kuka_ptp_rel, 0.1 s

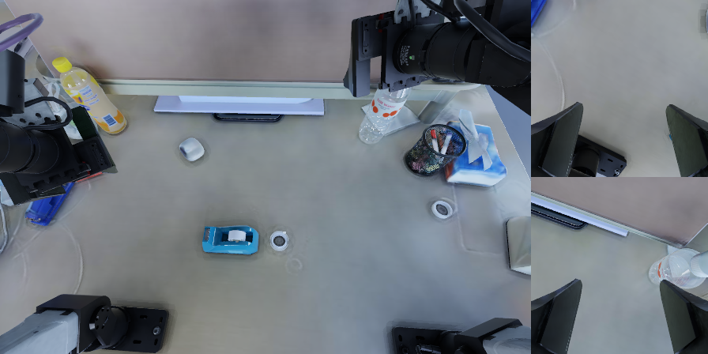R joints 22 89 83 -27 2 1, 419 -143 254, 78 29 -55, 35 -94 1, 82. L joints 1 64 63 -61 -15 -25, 232 344 185, 44 26 -86, 50 -87 -1, 87. Camera 55 5 554, 46 6 -89, 6 -100 -3

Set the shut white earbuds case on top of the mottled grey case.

R: PTP_REL {A1 1.25, A2 0.56, A3 -0.12, A4 0.82, A5 0.71, A6 0.42}
R: GRIP(81.7)
